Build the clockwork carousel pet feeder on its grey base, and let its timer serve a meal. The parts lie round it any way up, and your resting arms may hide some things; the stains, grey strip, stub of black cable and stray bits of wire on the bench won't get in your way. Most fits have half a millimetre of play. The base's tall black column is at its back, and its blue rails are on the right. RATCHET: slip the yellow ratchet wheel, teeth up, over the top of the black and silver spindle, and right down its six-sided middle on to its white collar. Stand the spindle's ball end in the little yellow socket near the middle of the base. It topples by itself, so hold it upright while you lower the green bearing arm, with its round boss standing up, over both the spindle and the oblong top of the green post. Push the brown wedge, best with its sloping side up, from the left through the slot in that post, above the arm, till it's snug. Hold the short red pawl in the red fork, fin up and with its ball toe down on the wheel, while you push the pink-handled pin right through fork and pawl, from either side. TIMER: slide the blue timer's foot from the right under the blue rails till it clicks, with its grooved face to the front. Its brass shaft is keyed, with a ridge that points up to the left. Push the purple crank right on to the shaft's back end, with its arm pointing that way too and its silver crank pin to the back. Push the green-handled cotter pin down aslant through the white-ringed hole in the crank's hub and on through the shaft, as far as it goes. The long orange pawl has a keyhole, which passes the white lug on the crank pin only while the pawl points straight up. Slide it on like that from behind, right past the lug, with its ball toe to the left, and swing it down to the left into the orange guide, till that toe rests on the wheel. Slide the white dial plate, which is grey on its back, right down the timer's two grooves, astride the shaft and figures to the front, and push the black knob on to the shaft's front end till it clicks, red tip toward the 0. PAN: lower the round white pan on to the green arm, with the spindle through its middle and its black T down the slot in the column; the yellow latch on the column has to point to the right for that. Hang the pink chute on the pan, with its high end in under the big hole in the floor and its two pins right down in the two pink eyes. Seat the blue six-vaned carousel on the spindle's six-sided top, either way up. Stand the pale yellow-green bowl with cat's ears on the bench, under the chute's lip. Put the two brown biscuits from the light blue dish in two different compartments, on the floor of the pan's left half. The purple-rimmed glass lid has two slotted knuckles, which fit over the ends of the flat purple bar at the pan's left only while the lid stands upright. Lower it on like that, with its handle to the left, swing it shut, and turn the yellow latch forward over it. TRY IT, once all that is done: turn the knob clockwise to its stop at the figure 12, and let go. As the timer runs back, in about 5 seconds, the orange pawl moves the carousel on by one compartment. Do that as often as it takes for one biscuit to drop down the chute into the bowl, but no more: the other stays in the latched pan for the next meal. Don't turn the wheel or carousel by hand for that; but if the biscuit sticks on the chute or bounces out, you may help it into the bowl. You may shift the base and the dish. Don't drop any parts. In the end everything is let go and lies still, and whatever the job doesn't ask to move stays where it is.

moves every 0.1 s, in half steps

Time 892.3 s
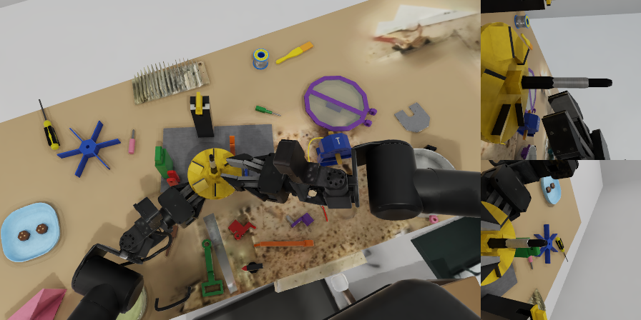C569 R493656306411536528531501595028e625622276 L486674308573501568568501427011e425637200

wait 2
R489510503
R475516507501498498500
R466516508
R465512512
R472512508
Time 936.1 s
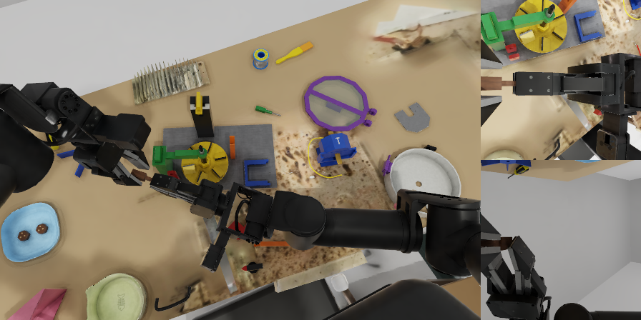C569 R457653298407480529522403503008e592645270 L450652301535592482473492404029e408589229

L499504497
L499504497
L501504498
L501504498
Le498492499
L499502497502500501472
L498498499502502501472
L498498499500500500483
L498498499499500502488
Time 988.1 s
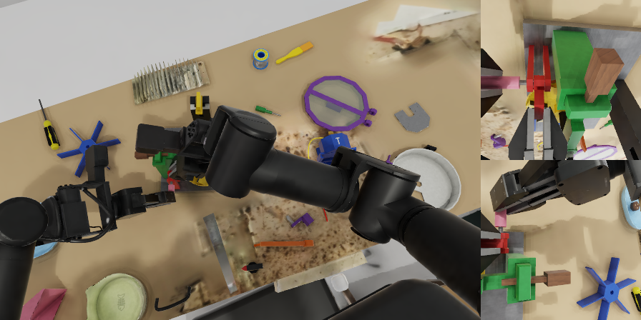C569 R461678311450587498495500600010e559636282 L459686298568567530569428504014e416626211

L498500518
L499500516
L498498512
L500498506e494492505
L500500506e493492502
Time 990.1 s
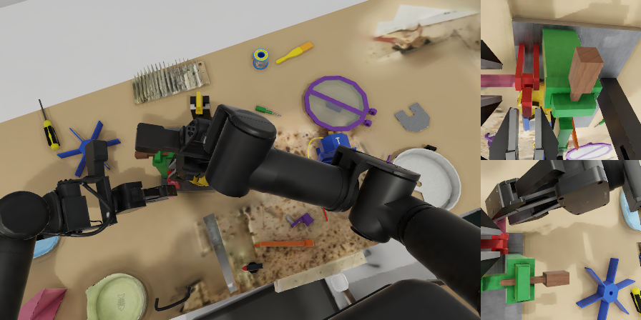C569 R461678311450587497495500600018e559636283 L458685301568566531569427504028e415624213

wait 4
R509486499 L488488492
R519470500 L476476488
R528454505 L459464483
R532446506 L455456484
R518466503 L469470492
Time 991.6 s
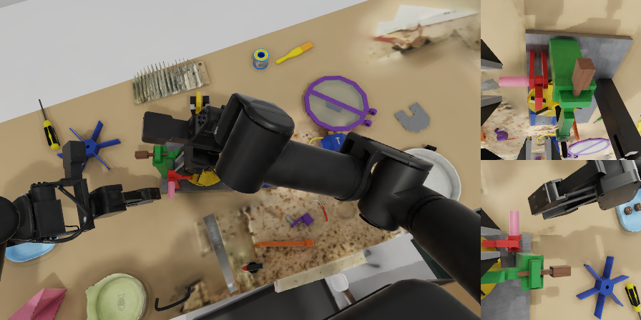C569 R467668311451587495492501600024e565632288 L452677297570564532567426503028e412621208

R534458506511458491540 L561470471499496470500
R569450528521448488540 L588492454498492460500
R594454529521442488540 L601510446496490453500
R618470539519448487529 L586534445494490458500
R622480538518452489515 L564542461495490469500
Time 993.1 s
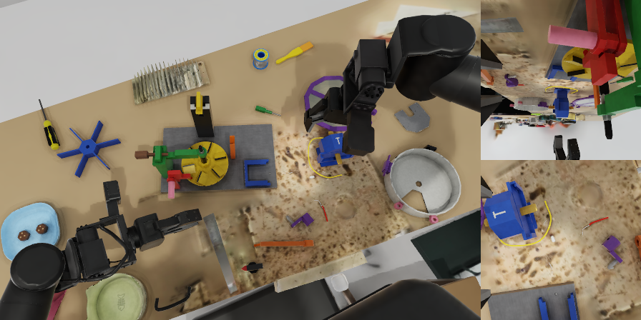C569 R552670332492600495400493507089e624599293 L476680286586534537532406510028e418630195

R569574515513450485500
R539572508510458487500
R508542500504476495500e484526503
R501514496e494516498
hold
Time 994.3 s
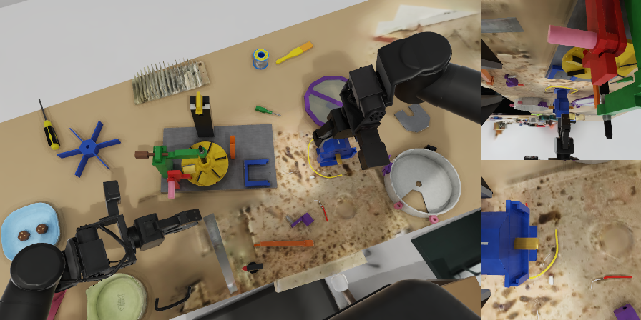C569 R559687334499600500402499483089e620605293 L476680286586534537532406510028e418630195

R500544494
R501544496
R501534496
R501526496
R501514498
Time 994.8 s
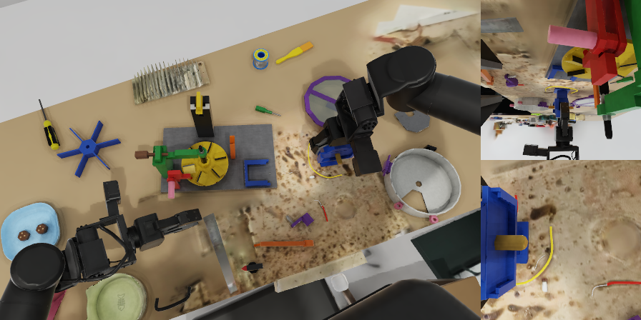C569 R559695333499600499402499482089e618608293 L476680286586534537532406510028e418630195

R501506498
hold
hold
R502502501498500499460
R502502501498500499460
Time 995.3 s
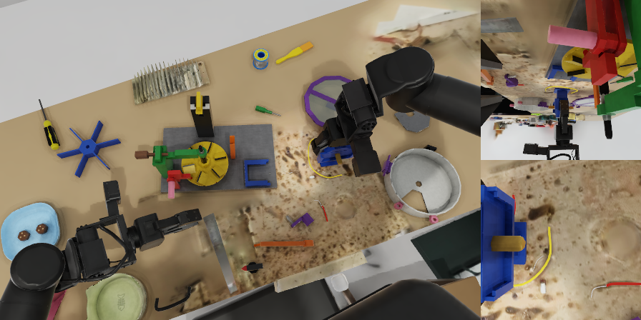C569 R559696333500600498401499483073e618608294 L476680286586534537532406510028e418630195

R500498500500500500460
R497498501500500500460
R499498502500500500460
R499498502502500501460
hold
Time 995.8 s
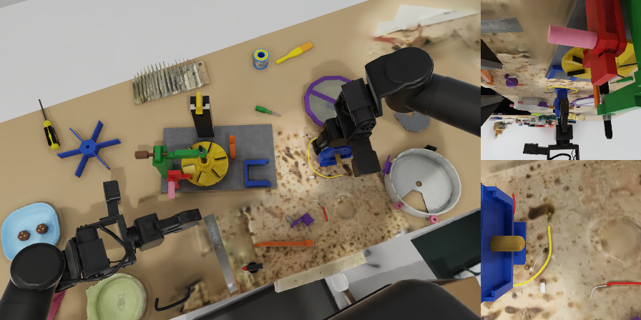C569 R559696333500600499402500483068e618608294 L476680286586534537532406510028e418630195

hold
hold
hold
R502482501
R502466501
R498444506
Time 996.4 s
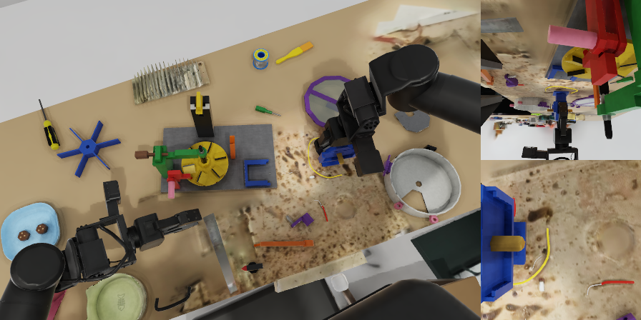C569 R559692332500600498401500483068e619607293 L476680286586534537532406510028e418630195

R496430507
R496452507
R498482506
R499496502
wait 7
R473508494500504500490
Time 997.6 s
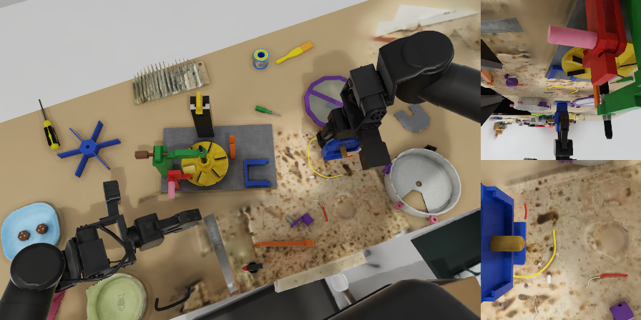C569 R558684333500600499401500484068e620605294 L476680286586534537532406510028e418630195

R445516487500506500490
R413524469499506502490
R406526460499508502490
R404524453497508501490
R410522451498508499490
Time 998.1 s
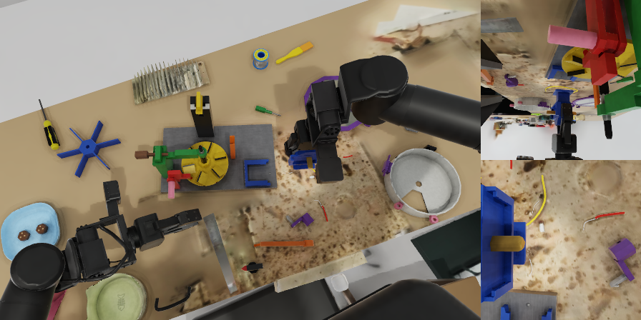C569 R538689327500600500400500493068e611613295 L476680286586534537532406510028e418630195

R426518454
R440514458497504501490e467540492
R469508478e482528490
R485504487
hold
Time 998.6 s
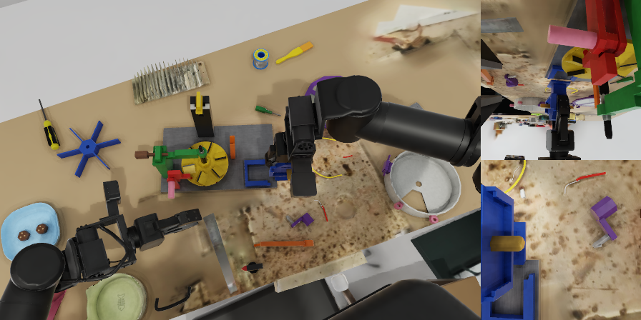C569 R529691321500600499400500496068e606619294 L476680286586534537532406510028e418630195

hold
hold
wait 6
R498502499
R495504496
R490506497
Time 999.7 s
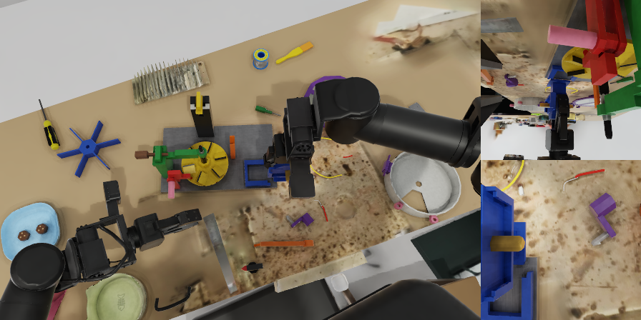C569 R527691320499600499400499496068e605619294 L476680286586534537532406510028e418630195

R489508496
R488506498
R488504498
R485502500
R487502500
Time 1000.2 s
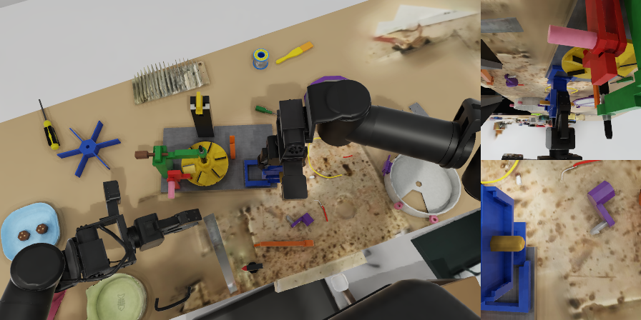C569 R524692320499600499400499496068e602621295 L476680286586534537532406510028e418630195

R487502500
R489502501499498502490
R494502500
hold
hold
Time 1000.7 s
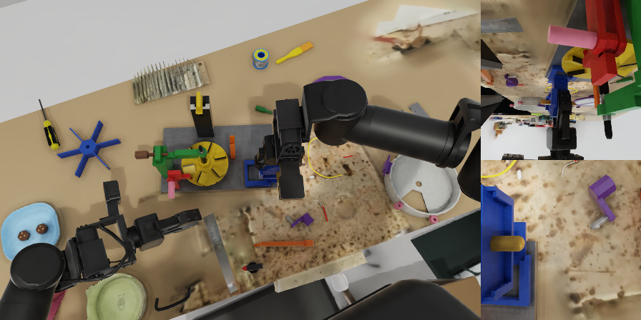C569 R522692320499600499400499495068e600621295 L476680286586534537532406510028e418630195

hold
R490502499
R479502500
R475502499
R475502499
R475502499
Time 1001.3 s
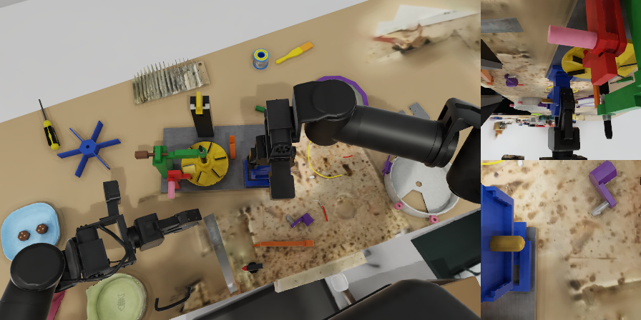C569 R517692320499600499400498495068e596622296 L476680286586534537532406510028e418630195

R475502499
R478502497
R478502497
R480502498
R484502497
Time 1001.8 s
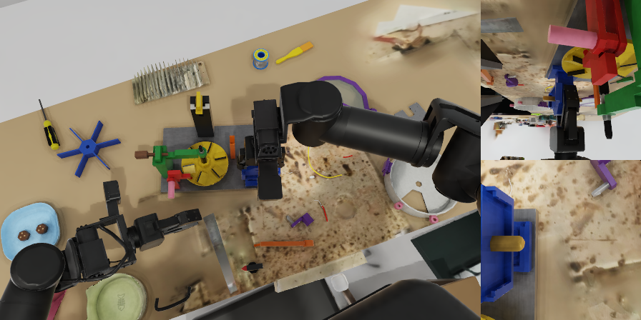C569 R511692319498600499400498495069e591623297 L476680286586534537532406510028e418630195

R494502498
R496502499
R496502499
R496502499
R496502499
R496502499
R496502499
R496502499
R496502499
R496502499
R496502499
R496502499
R496502499
R496502499499502502514
R496502499499502502514
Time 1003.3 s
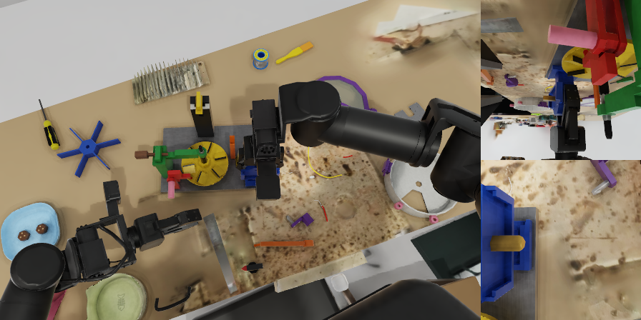C569 R511692319498600499400498495074e591623297 L476680286586534537532406510028e418630195

R499500497500500500512
R503500499
hold
hold
R504502501
R504502501
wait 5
R502482501
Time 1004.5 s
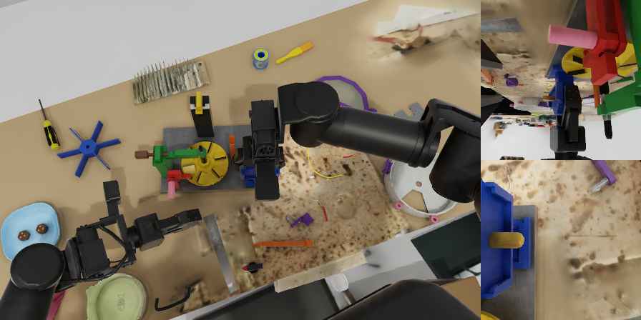C569 R511692319499600499400499495081e591623297 L476680286586534537532406510028e418630195

R502464501
R501444504
R501436504
R500458506
R499486504
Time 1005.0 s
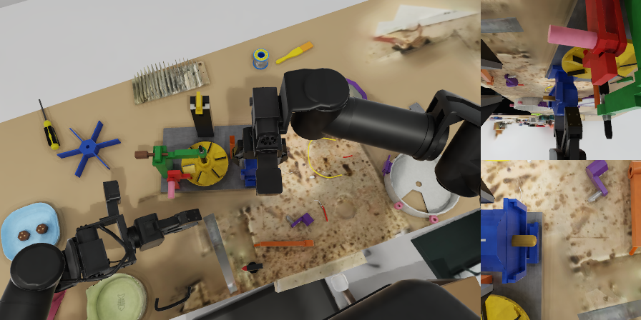C569 R510681319499600499400498495081e592621298 L476680286586534537532406510028e418630195

R501498503
hold
R508486475503484497460
R514474448508466494460
R528486423509450490460
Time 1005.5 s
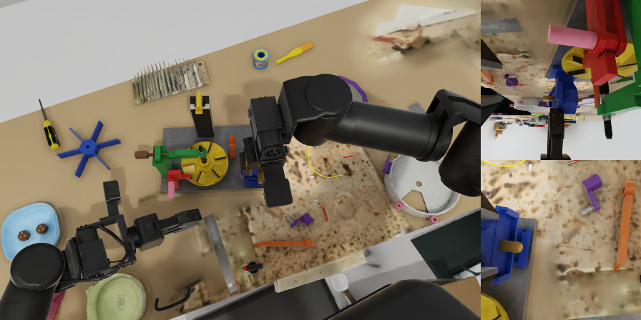C569 R513678312502600502402502478045e594620298 L476680286586534537532406510028e418630195

R545504409510444488480e528480505
R558532409505448489491e534484500
R564548417502452488500
R557552430499464489500
R548548442497472491500
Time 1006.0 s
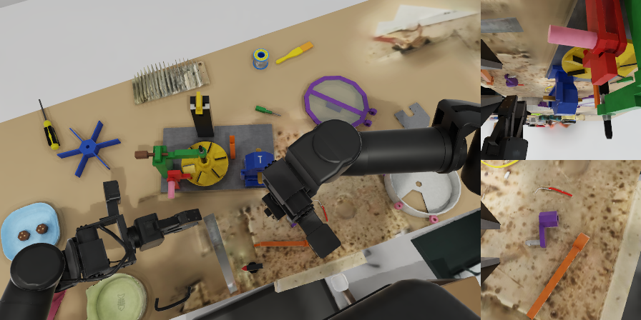C569 R526687292509599509420512441031e600619297 L476680286586534537532406510028e418630195

R528528469497486495500
R510510488e503494503
Re503492505
hold
hold
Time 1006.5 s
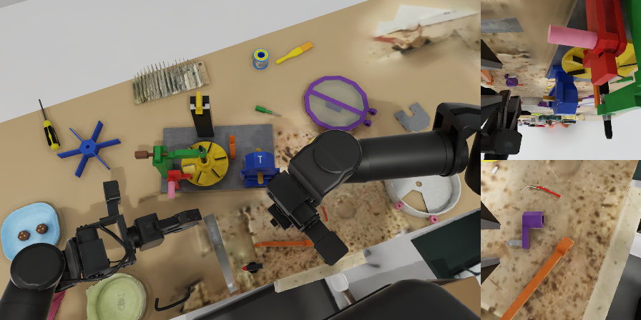C569 R528690289510599508423513438031e601619296 L476680286586534537532406510028e418630195

hold
R504512501
R504528501
R508538500
R507542498
R505542497
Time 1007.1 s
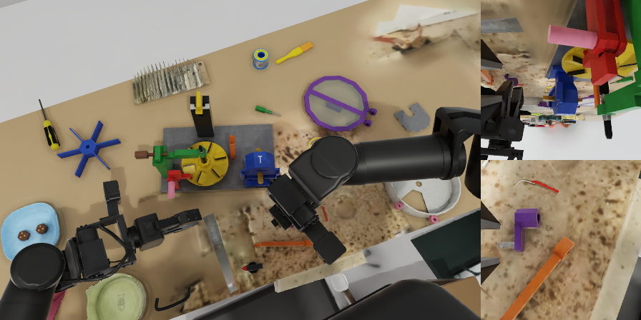C569 R529697290510599509422513438031e601620295 L476680286586534537532406510028e418630195

R505540497
R503532497
R503526499
R501514498
R501506496
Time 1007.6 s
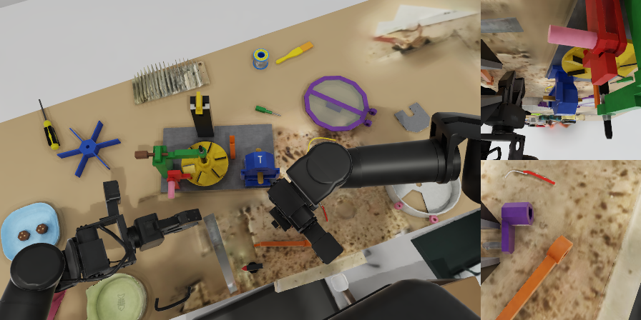C569 R530703291510599509422513438031e600622295 L476680286586534537532406510028e418630195

R499502496
R499502496
R499502496
R499502496
hold
Re496494507
R498500499501500498469
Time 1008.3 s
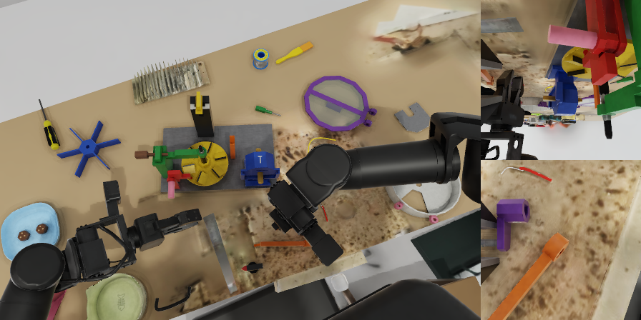C569 R530704290510599508423513438024e600622295 L476680286586534537532406510028e418630195

R499496504501500498469e499504497
R499498504500500500482
R499500502500500500492
R499500502500500500492
R499500502500500500492
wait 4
R499482502
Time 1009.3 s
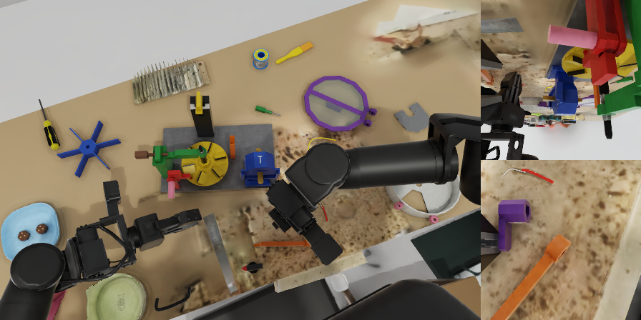C569 R530703290511599508423513438009e600622295 L476680286586534537532406510028e418630195

R499466502
R499446504
R501434504
R500458506
R500486506
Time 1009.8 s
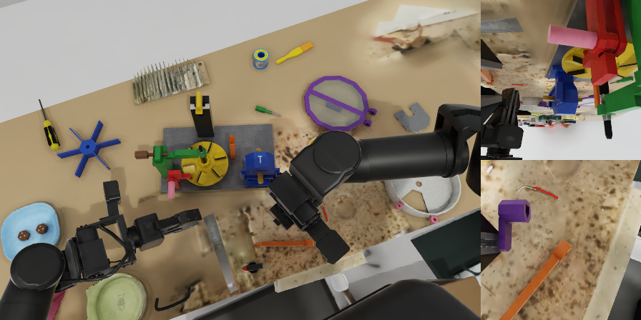C569 R530692290511599508423513437008e602619296 L476680286586534537532406510028e418630195

hold
hold
hold
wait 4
R493468515496510511492
R487436527493520521492
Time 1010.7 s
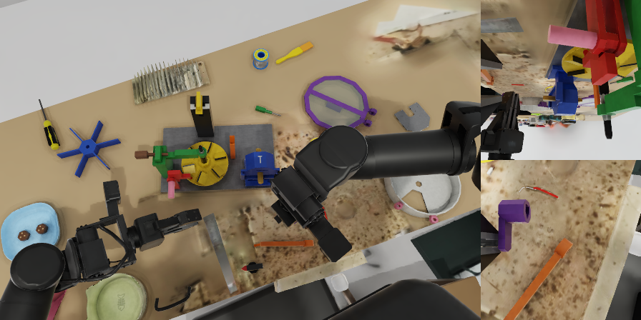C569 R529688291506600505420508441009e604617296 L476680286586534537532406510028e418630195

R474424563495526524492
R464426583494524525492
R458438602497524524492
R458448606495522522492
R454458607495522522492
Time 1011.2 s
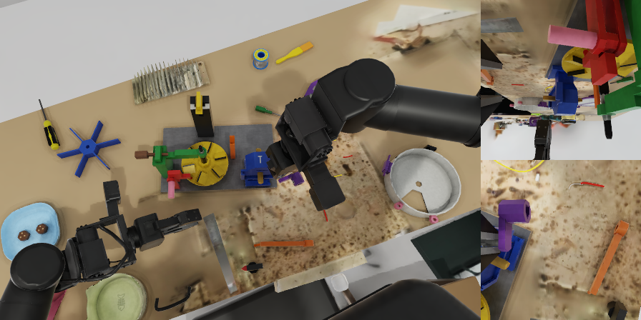C569 R519672313485599499410486460009e606609300 L476680286586534537532406510028e418630195

R451466610495522522492
R449480610493522521492
R446488611493522523492e448512513
R448514601491526529492e451526503
R447538590488532532492
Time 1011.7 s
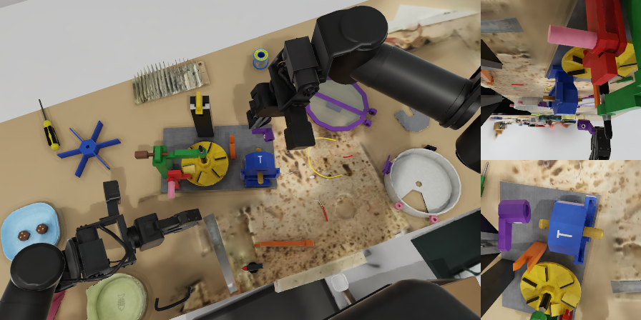C569 R506670341461592499409462481009e596611303 L476680286586534537532406510028e418630195

R470566543488528526492
R484574503491524522492
R500552487495512511492
R505520491
hold
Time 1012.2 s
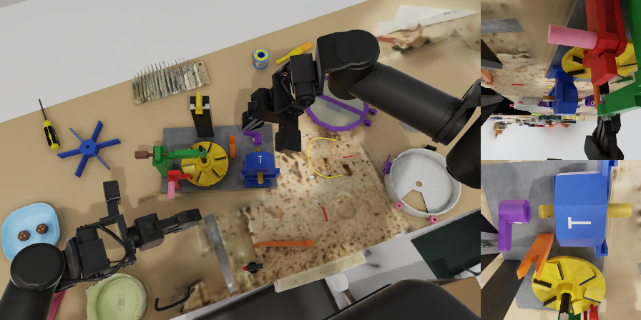C569 R503681343450587501413450495009e595616300 L476680286586534537532406510028e418630195

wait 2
R499502497496500501492
R501504496492500500492
R500504494494500500492
R497502489
R498502485
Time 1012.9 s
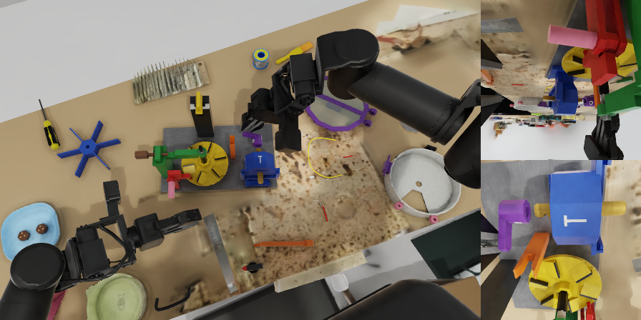C569 R502681342450586497414450497009e595617300 L476680286586534537532406510028e418630195

R502504486
R504502489
R502502488
R500502492
R501502496
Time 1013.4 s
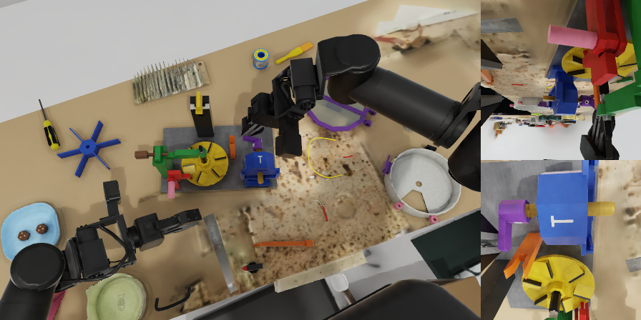C569 R502681339450586497414450497009e596617299 L476680286586534537532406510028e418630195

hold
hold
R503502484
R503502471499498497492
R503502471
R502500482
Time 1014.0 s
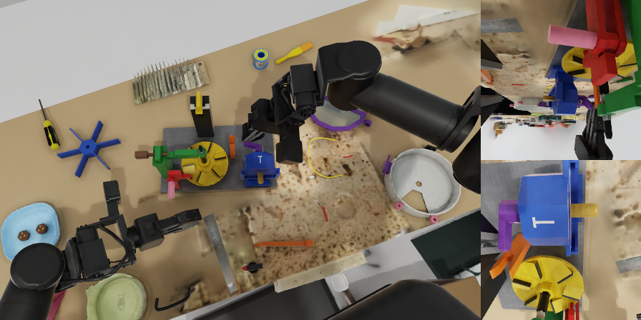C569 R503681335451587496413451497009e598618298 L476680286586534537532406510028e418630195

R503502490
R501502496
hold
hold
R501502498500500500522
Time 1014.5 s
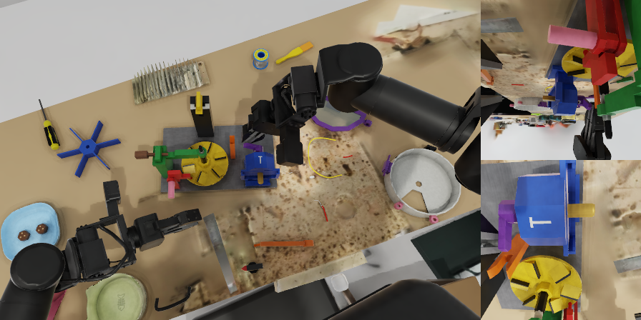C569 R503681335451587497413451497010e599618298 L476680286586534537532406510028e418630195

R501502498500500500522
R500500500500500500517
R501500503500500500505
hold
hold
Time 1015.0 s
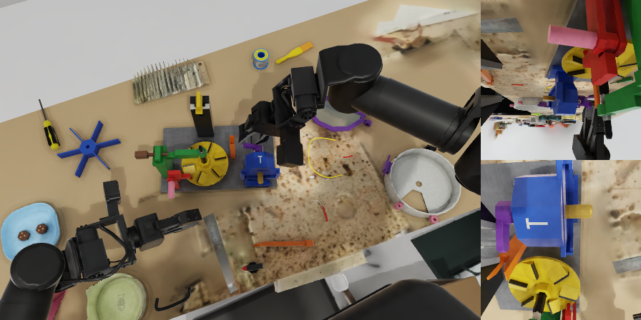C569 R503682334451587496413451497030e600618297 L476680286586534537532406510028e418630195

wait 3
R508482502
R518466502
R525450506
R528444505
R520480510509486497500
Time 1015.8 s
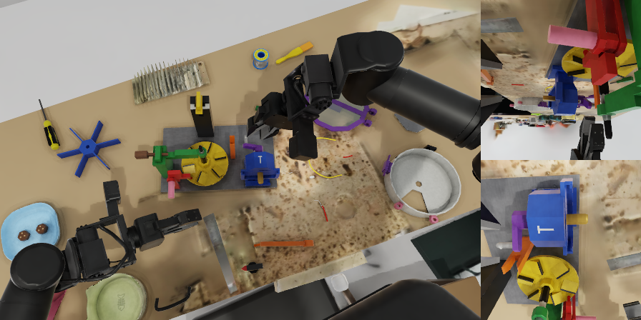C569 R509673335451587496413451494030e604614298 L476680286586534537532406510028e418630195

R512520516518472491500
R516538530521462488500
R522540544525456487500
R532536565526456485500
R533530569526454485500
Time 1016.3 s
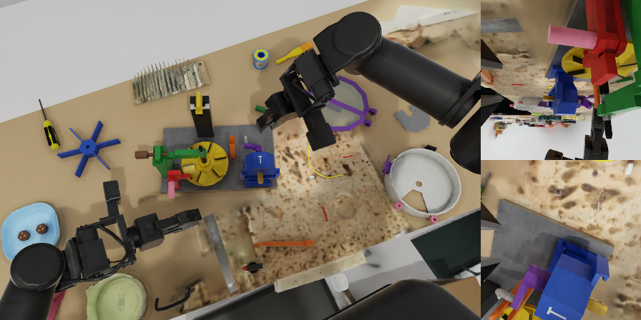C569 R516684345463593499418468452030e593609304 L476680286586534537532406510028e418630195

R533522575526456485500
R530520572526456485500
R524516564526456483500
R517514553526456483500
R504510535523460488500
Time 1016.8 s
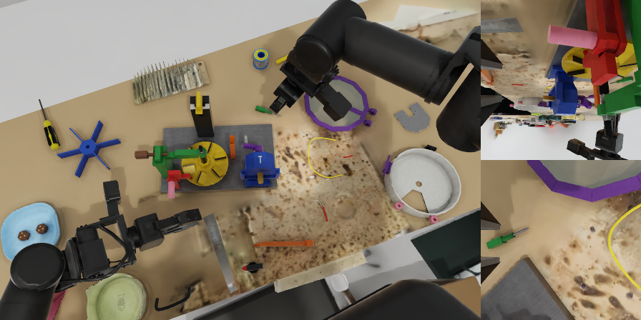C569 R524689362475596509442493419030e584601309 L476680286586534537532406510028e418630195

R497508518518466489500
R494504505510482495500
R492500498503494499500
R496498501
hold
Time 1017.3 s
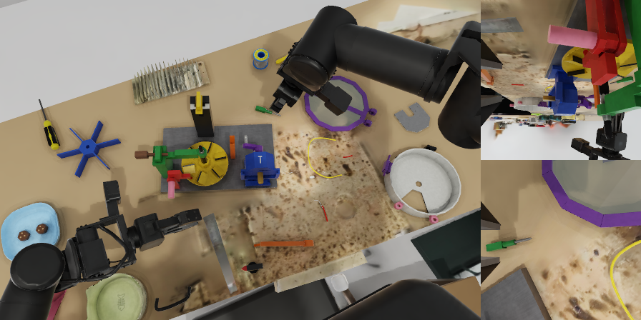C569 R524690364478597512451500413030e584600310 L476680286586534537532406510028e418630195

R496500501
R494500498
R494500498
R496500499
R494500498
R494500498
R494500498
R496500499
R496500499
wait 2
R496510501501488503500
R497520503501476503500
R503530503500476500500
R503534505501478498500
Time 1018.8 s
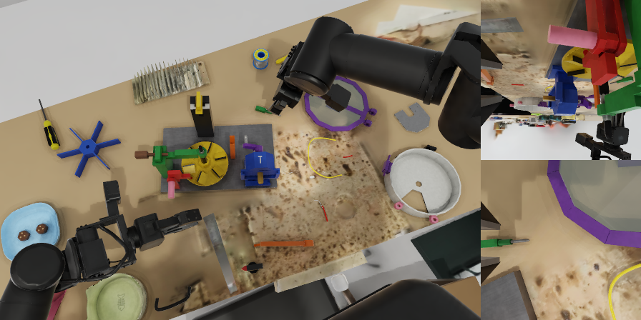C569 R523695364474596509465500406030e583600310 L476680286586534537532406510028e418630195

R495538503501486498500
R492542504
R493538502
R496532499
R498516499
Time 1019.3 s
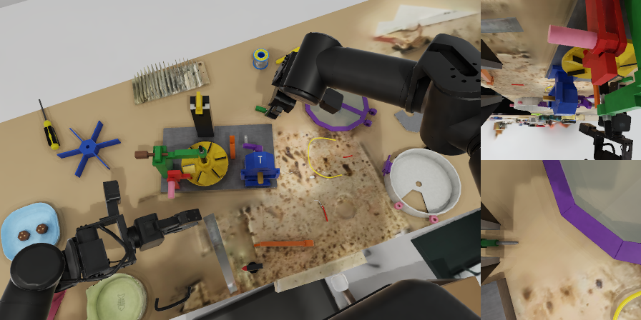C569 R521702365475596508469500405030e577604309 L476680286586534537532406510028e418630195

R501508498
hold
hold
hold
R501502498500500500470
R500502500500500500470
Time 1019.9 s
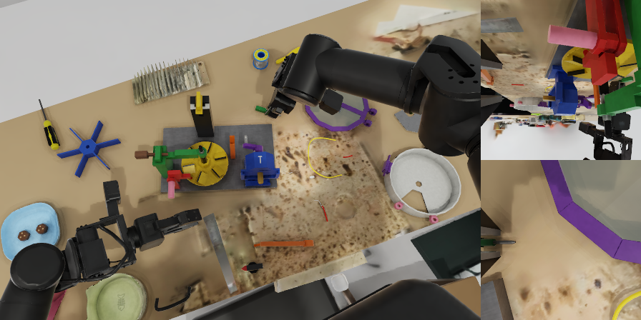C569 R521703365475596508469500405010e577604308 L476680286586534537532406510028e418630195

R500500500500500500483
hold
hold
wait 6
R501486498
R501470498
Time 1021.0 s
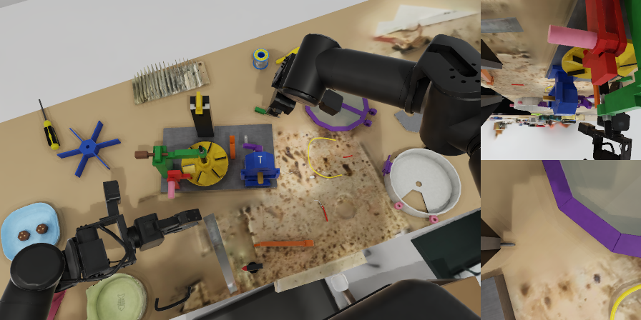C569 R521702364475597507469499405000e577603309 L476680286586534537532406510028e418630195

R500442506
R498426512
R496448513
R495476511
R499492504
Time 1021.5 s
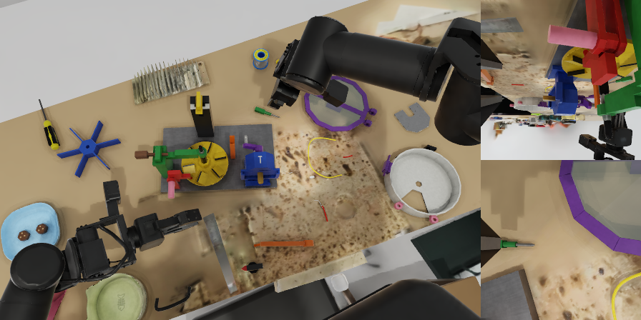C569 R521693364475597508469500405000e581599310 L476680286586534537532406510028e418630195

R500494506
R500494508
R500494508
R498492508
R498492506
R498494506
R500494508
R500494508
R500494508
R498494506
R498494506
R496488505496500486530
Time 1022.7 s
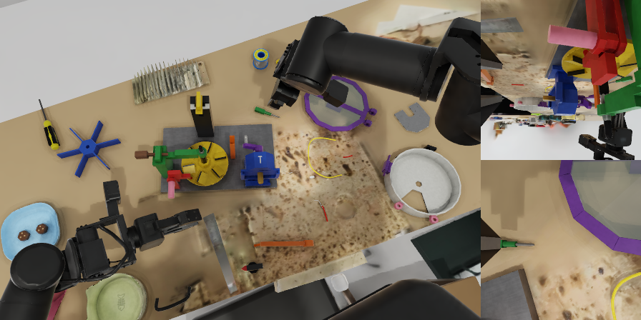C569 R522693364478597506469499405004e579598310 L476680286586534537532406510028e418630195

R495484503491500470530
R482480505493498469522
R489484507495500469506
R499490510497502482500
R497492510
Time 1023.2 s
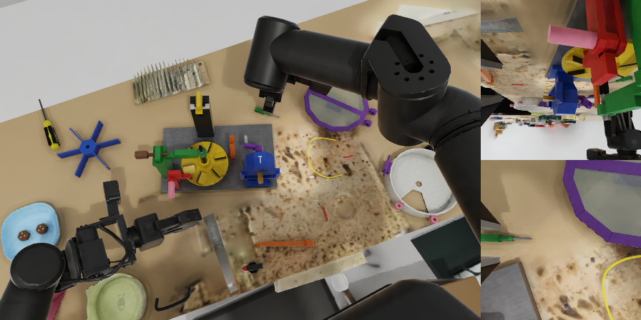C569 R520691363499600499469499405029e557597308 L476680286586534537532406510028e418630195

R505494512
R500494508
R498494508
R498494506
R496494505
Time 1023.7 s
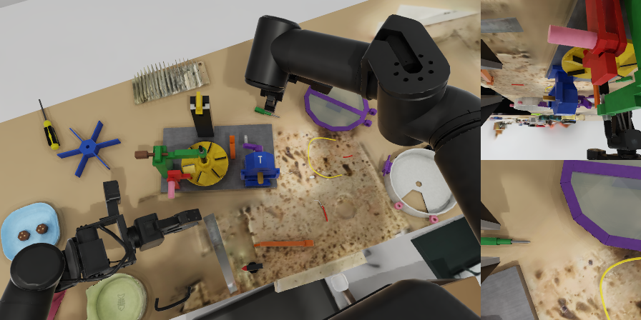C569 R521691364500600499469499405029e557597308 L476680286586534537532406510028e418630195

R496494505
R498494506
R498494506
R498494506
R498494506
R498494506
R498496506
R499496504
hold
